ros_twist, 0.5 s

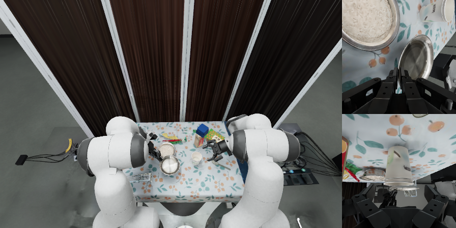R 431 -149 106, -18 86 -48, -98 -20 0, 85. L 394 159 99, -30 -58 -75, -36 -66 66, 4. Camera -100 64 1124, 66 2 -75, 2 -100 -1

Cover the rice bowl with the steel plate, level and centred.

right_twist: {linear: {x: -0.012, y: 0.064, z: -0.061}, angular: {x: 0.00, y: -0.01, z: 0.00}}
right_gripper: {position: 0.085}
left_twist: {linear: {x: 0.121, y: 0.022, z: -0.001}, angular: {x: 0.03, y: -0.02, z: -0.01}}
left_gripper: {position: 0.000}
